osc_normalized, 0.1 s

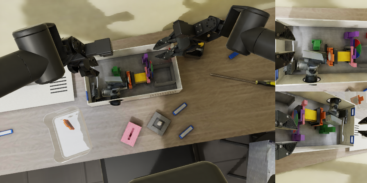R 491 -90 117, 0 70 -71, 100 1 1, 28. L 448 152 153, -1 -22 -98, -100 0 1, 26. Camera 202 34 990, 16 -3 -99, -16 -99 0

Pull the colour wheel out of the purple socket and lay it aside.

[-0.002, -0.001, -0.004, 0.000, 0.000, 0.000, 0.48, 0.000, 0.000, 0.000, 0.000, 0.000, 0.000, 0.53]
